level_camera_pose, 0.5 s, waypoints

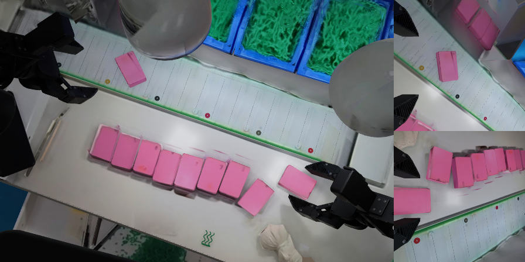R 212 970 110, -55 76 34, 52 -1 85, 64. L -217 922 325, 50 85 19, 35 0 -94, 89. Camera 998, 0 98 22, 100 0 0
R553743277445576534552499585064 L446730331550585519535500406089

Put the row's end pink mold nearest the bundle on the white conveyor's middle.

R553745278446577534553499585063 L446731332549585519535500406090
